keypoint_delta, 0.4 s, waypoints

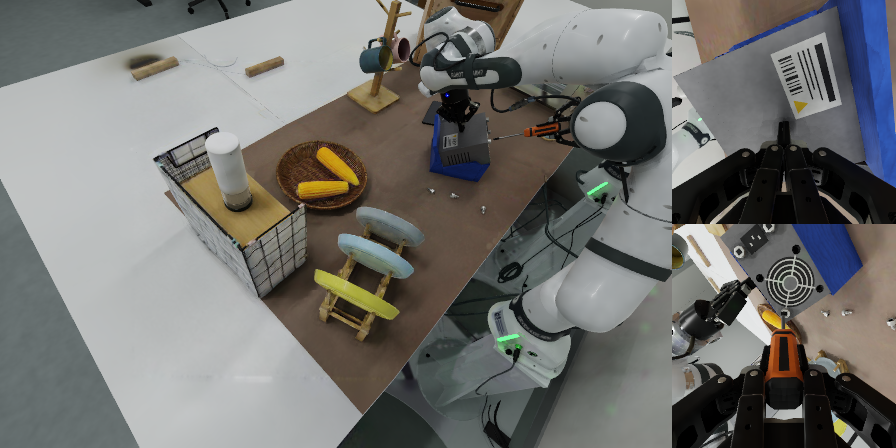R 620 521 688, -83 52 18, 29 69 -66, 25. L 452 611 794, 52 85 -12, -69 50 52, 0. Camera 743, 6 83 55, 100 -8 0

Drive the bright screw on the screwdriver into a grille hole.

R498500497505517480491483513 L507507499505496492498500497
